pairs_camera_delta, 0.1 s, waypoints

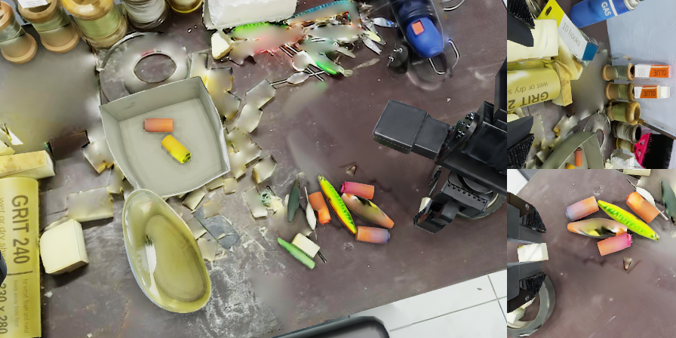R 259 52 723, 0 30 95, 47 -84 26, 22. L -376 85 627, 0 -61 79, 100 0 0, 82. Camera 767, 0 -31 -95

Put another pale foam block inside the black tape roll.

R: position x=+21 y=-3 z=+2 rotation rx=-0.6 ry=-4.5 rz=-12.9 grip=-10
